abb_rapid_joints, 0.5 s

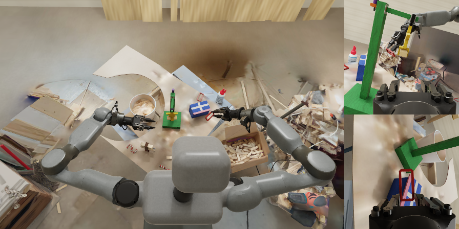R joints 74 15 -123 100 3 38 -21, 504 -218 141, 35 71 -61, 44 45 78, 31. L joints 148 18 -99 -93 -79 0 68, 407 148 193, -4 -97 -23, -97 -2 26, 47. Camera -119 35 1295, 47 0 -88, 0 -100 -1
T_ROB_R: MoveAbsJ [73.8,14.9,-123.0,99.9,3.1,37.9,-20.9], vmax, fine, tool0;
T_ROB_R: g_MoveTo 31.4;
T_ROB_L: MoveAbsJ [147.7,18.0,-98.9,-92.9,-78.9,-0.3,67.6], vmax, fine, tool0;
T_ROB_L: g_MoveTo 46.6;

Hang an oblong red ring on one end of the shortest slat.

T_ROB_R: MoveAbsJ [56.9,16.7,-114.2,103.8,-51.0,37.4,31.2], vmax, fine, tool0;
T_ROB_R: g_MoveTo 0.0;
T_ROB_L: MoveAbsJ [157.0,36.7,-94.4,-88.3,-92.7,14.2,69.1], vmax, fine, tool0;
T_ROB_L: g_MoveTo 47.6;
